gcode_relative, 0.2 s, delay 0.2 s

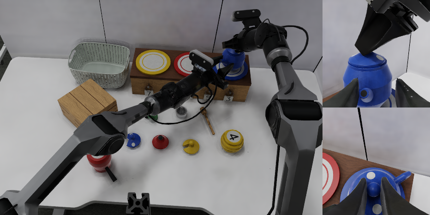R 595 -232 209, 67 21 -71, 30 -95 -1, 14. L 544 -198 170, 70 -71 -1, -71 -70 0, 38. Camera -205 -59 891, 61 5 -79, 9 -100 0

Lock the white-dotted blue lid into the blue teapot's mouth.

T1 G91 G1 X-0.1 Y0.5 Z-0.4 A0.0 B0.1 C-3.8 S0.0
T2 G91 G1 X-0.6 Y-3.2 Z0.4 A0.0 B0.0 C0.0 S36.5
